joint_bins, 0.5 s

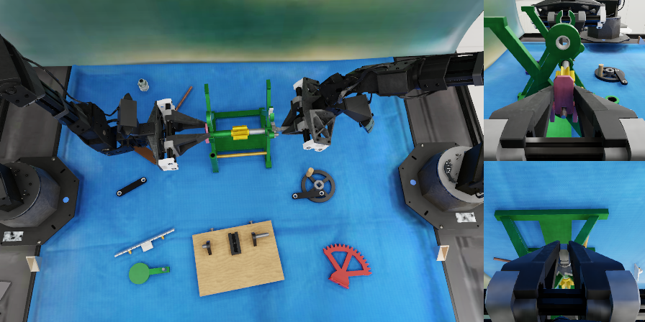R joints -28 -1 41 33 28 123, 131 -116 86, -3 48 -88, -100 -5 0, 8. L joints 30 24 59 25 -87 -3, 120 76 112, 8 -100 6, -100 -8 -1, 19. Camera -207 3 771, 36 -1 -93, -3 -100 0

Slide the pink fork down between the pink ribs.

128 128 128 128 128 128 0 132 131 126 136 126 129 20
